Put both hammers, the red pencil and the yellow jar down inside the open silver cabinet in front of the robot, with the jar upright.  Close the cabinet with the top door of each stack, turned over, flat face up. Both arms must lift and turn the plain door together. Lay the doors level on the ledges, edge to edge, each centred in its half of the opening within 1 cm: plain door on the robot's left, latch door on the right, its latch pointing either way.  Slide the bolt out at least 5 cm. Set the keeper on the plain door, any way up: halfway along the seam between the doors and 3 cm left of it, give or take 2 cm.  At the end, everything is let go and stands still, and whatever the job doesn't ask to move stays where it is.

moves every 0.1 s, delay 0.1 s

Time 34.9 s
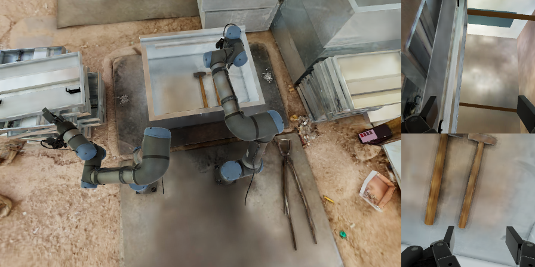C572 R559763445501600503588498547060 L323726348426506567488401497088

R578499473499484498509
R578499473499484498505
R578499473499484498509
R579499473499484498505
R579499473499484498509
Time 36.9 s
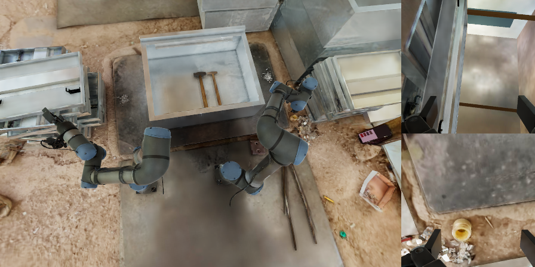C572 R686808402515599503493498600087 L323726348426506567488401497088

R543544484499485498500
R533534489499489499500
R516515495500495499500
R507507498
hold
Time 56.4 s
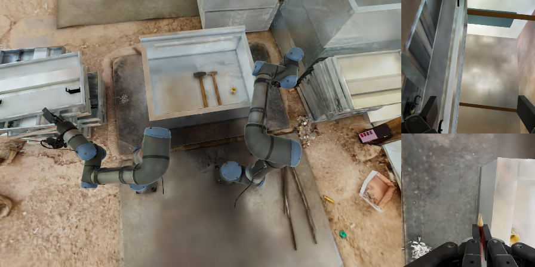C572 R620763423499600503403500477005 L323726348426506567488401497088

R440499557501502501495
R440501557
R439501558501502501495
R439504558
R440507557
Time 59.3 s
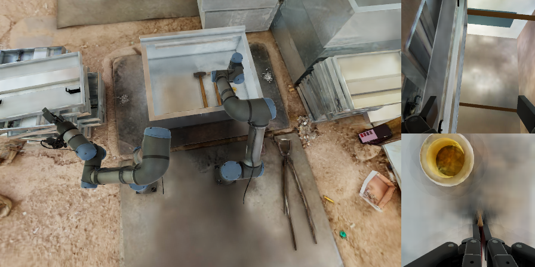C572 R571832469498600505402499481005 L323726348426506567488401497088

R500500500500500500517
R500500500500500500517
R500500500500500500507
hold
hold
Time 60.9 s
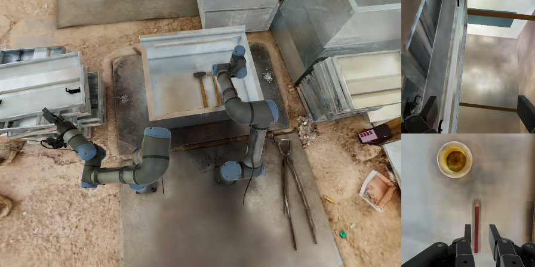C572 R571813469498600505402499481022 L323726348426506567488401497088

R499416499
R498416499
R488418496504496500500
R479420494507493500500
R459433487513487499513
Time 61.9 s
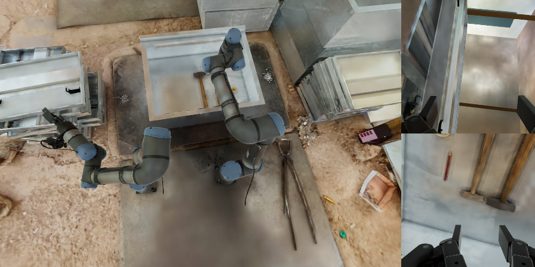C572 R542756460493594533412511453045 L323726348426506567488401497088

R422485476523476498521
R422485476523476498512
R422486475523476499518
R422486475522477499509
R422486475522477499514
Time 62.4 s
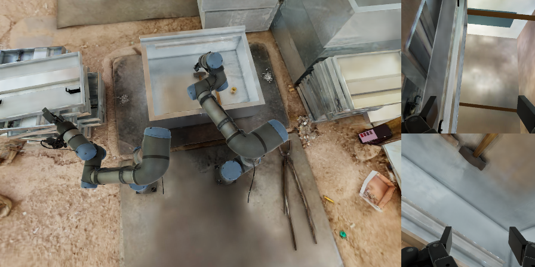C572 R507750450477577560435533432070 L323726348426506567488401497088

R422486475522478498507
R422487474521478499511
R422487473521479499505
R422487474520480499507
R422488474520481498500
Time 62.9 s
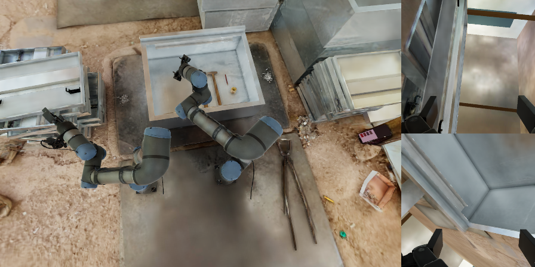C572 R468743437453553571462560430085 L323726348426506567488401497088

R423488474519481498500
R423489473519481499500
R422488473519481499500
R421488472519481499500
R421488472519481499500
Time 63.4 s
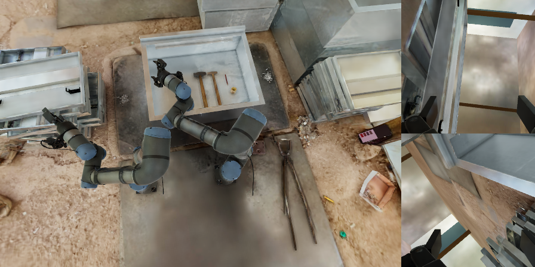C572 R433737425433532567482580443087 L323726348426506567488401497088

R421489472519481499500
R421489473519481500500
R422490473519481499500
R422490473518481500500
R421491472518480499500
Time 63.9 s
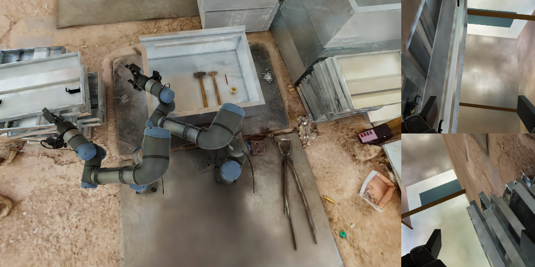C572 R398732412416515552496594466087 L323726348426506567488401497088

R421491472517480500500
R421492472517479499500
R424492473517480500500
R425494474517480499500
R441496479513485500500
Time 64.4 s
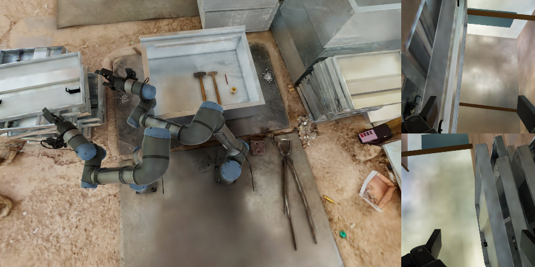C572 R366728401404505528502599490087 L323726348426506567488401497088

R455497484510489500500
R478499492505495500500
R490500496502497500500
hold
hold
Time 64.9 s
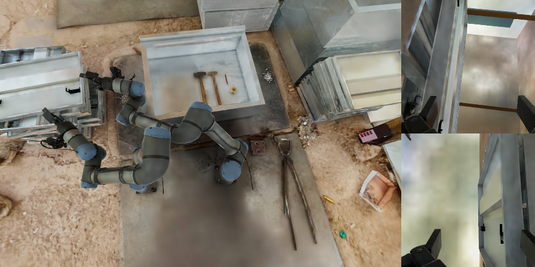C572 R352727396401502516503600501087 L323726348426506567488401497088

hold
hold
R497513501500500497485
R494525501500500495485
R486535502500500493471
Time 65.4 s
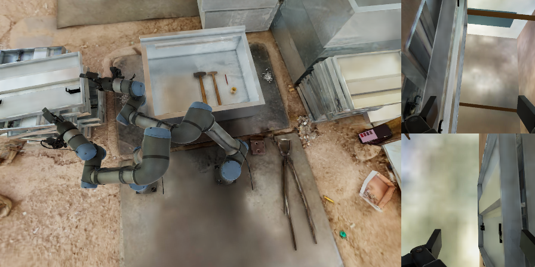C572 R351729396401504516504600501080 L323726348426506567488401497088

R480536502500500495485
R471525504500500498486
R466514505501500502500
R466505505501500504500
R470505504501500504500
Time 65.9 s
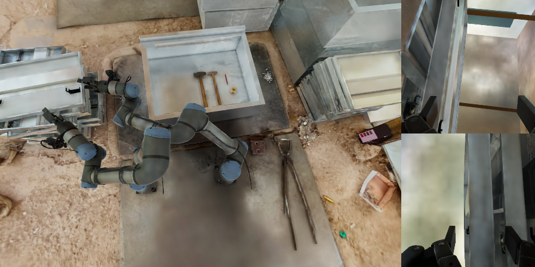C572 R339740398401506516506600502058 L323726348426506567488401497088

R478504503500500503500
R483502502500500503500
R491502500
R495501500
R499501499500500500460
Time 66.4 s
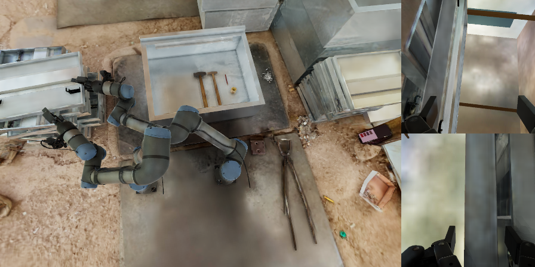C572 R332741399401502515502600502058 L323726348426506567488401497088

R499500500500500500460
R500501499500500500460
R500500499500500500460
R500501499500500499471
R499501500500500499471
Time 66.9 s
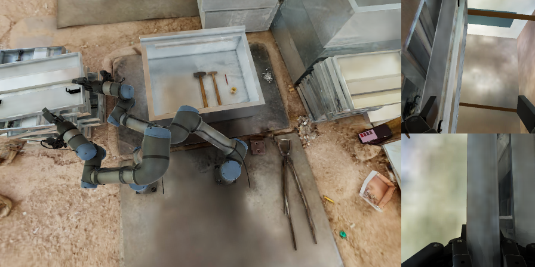C572 R332741399401502515502600502029 L323726348426506567488401497088

R499501500500500499471
hold
hold
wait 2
R499493499500500498490
R498484499501500496490
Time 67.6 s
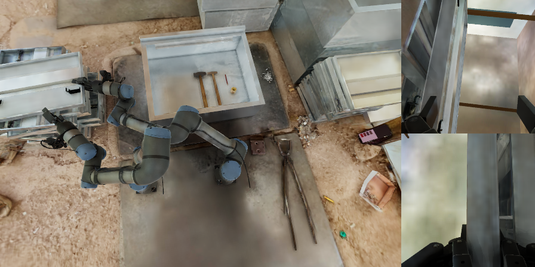C572 R332741399401502515503600502029 L323726348426506567488401497088

R498475498501500494490 L495507506501500500479
R498467498502500494490 L489514512501500499479
R499468497502500495490 L482517519501500499472
R499471498502500496490 L478513522501500499488
R500481498 L476508524501500500492
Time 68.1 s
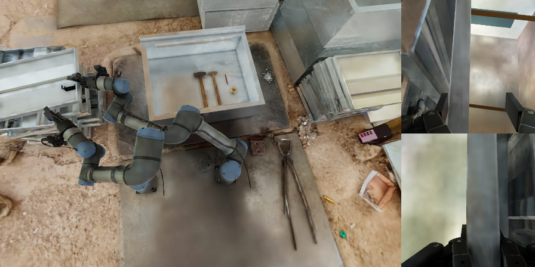C572 R331732398402512516513599504029 L317731354426506567488401496058

R500487499 L475505523
R501493499 L479502520
R501494499 L482502517
R501496499 L487502513
R501496499 L488501510
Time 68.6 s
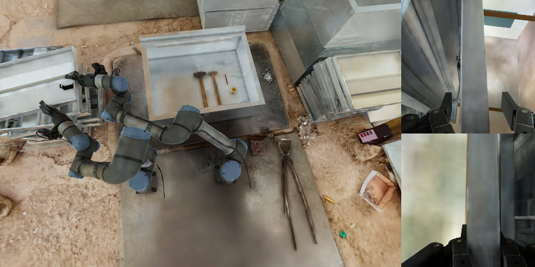C572 R330730398402513516514599504029 L308733362426506568488401495058

R501495499 L494500505
R501495499 L497500502
R501496500 L500500500500500500460
R501497500 L500500500500500500460
R501497500 L500500500500500500460
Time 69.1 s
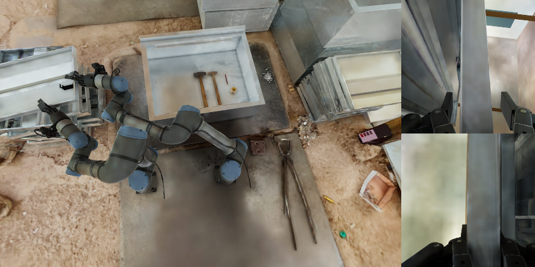C572 R331729398402513516514599505029 L307733363426506568488401495048

R501497500 L500500500500500500460
R500498500 L500500500500500500470
R500498500 L500500500500500500470
R500498500 L500500500500500500470
R501498500
R501498500
R500498500
R500498500
R500498500
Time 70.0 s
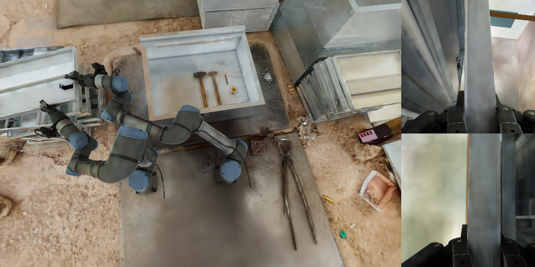C572 R331729398402513516513599505029 L307733363427506568487401495030

hold
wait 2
R500491500500499502490 L500490500500499502490
R499482501500499503490 L500480500500499503490
R509477502499500504490 L508471502499500504490
R519479503498502504490 L517470503497502504490
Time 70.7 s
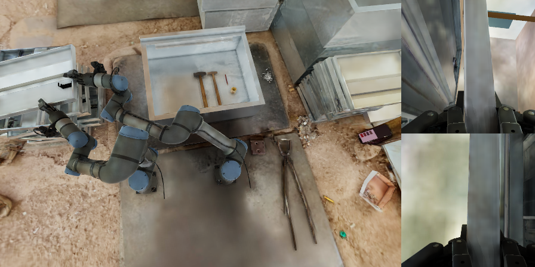C572 R331725398402510515511599505030 L307729363426505567489401495030

R542487504495505503490 L535476508495505504490
R556491504493508503490 L547479510493508504490
R571497505491510502490 L559484514492510503490
R573495505491511503490 L561483515491511503490
R575495505491511503490 L563483517491511503490
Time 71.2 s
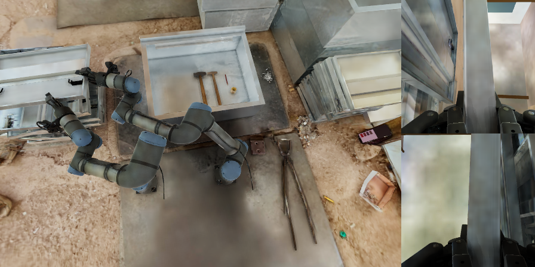C572 R352720400403508524506600495030 L324720368433508573494400505030

R574495504490511503490 L562482516490512503490
R573495503489512503490 L562482516489512504490
R572495502488512503490 L562481517489512504490
R572496500487513504490 L562479517487513505490
R571498497485513505490 L561478517485513505490
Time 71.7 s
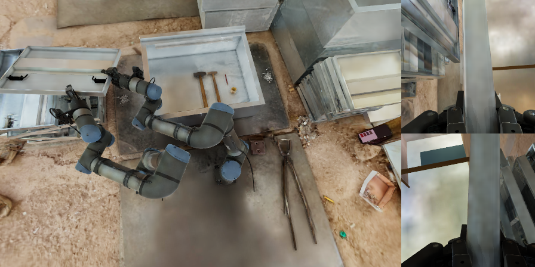C572 R388719402410510541499597475030 L355712376448520583501403524031

R568499492482514506490 L559477516482515507490
R565500491480515507490 L558477517481515507490
R557501488479515507490 L553478516479515508490
R552501487479514507490 L549479516479514508490
R544502485479513508490 L544481516479514509490
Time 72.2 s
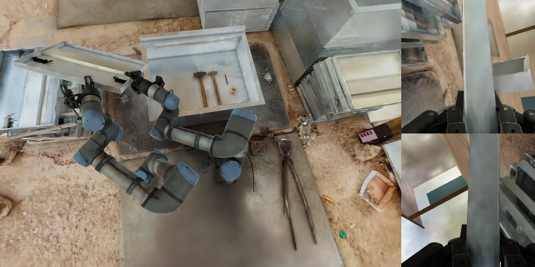C572 R414719398418515556483586452030 L377704383463539584517414548031

R541502484479513508490 L542481516479514509490
R536502484479514510490 L541483517479513510490
R535501485479514510490 L542484518480513510490
R532502486480514512490 L543485519481514512490
R531501486481513512490 L544486519482515512490
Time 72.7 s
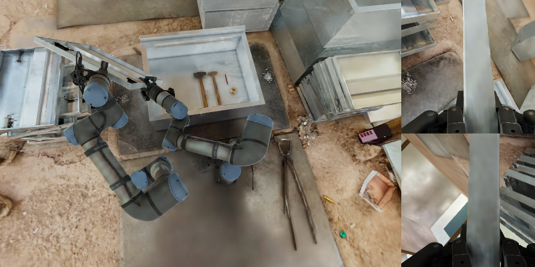C572 R431720392429524566460563433030 L396696391472561574540437567030

R527502486483514514490 L544487519483515514490
R525502487484514515490 L544488519484515515490
R521502487485515516490 L544489518485515516490
R519501488485515516490 L544490517485515517490
R516500488486515517490 L544491515487515517490
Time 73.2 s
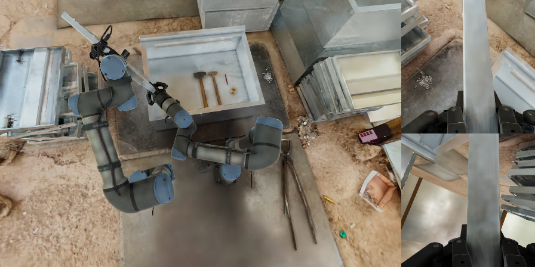C572 R444720385439528574432529433029 L417690400471574561568471567030

R515500489487515517490 L544492515487516517490
R513498490488515517490 L544493514488516517490
R512496491487516517490 L544493514487516517490
R511495493488516517490 L545494513488516518490
R510494493488516517490 L546495512488516517490
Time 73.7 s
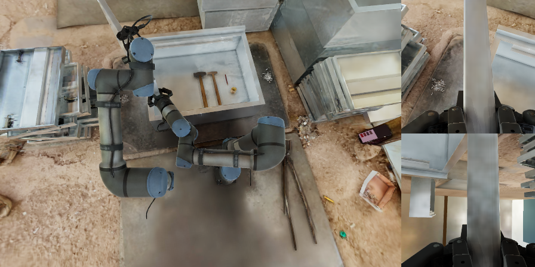C572 R449718381449528581415499447029 L434688406466577554585501552029

R511496495490519515490 L548499509491519515490
R512498494491521513490 L549502507492521513490
R513504496495523509490 L549506503495524509490
R513506498498524507490 L547508501497524507490
R510509501499522504490 L539509499499522504490
